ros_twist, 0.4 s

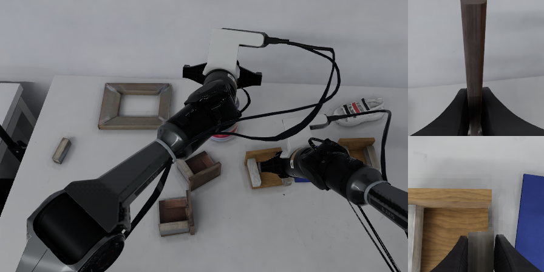R 405 -117 63, 50 10 -86, 20 -98 0, 16. L 524 26 234, 87 -6 -49, -7 -100 0, 7. Camera -5 38 762, 56 3 -83, 6 -100 0

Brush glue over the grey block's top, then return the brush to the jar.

right_twist: {linear: {x: 0.003, y: 0.001, z: -0.009}, angular: {x: -0.03, y: 0.01, z: 0.02}}
right_gripper: {position: 0.000}
left_twist: {linear: {x: 0.011, y: 0.023, z: -0.125}, angular: {x: -0.28, y: 0.17, z: 0.00}}
left_gripper: {position: 0.000}
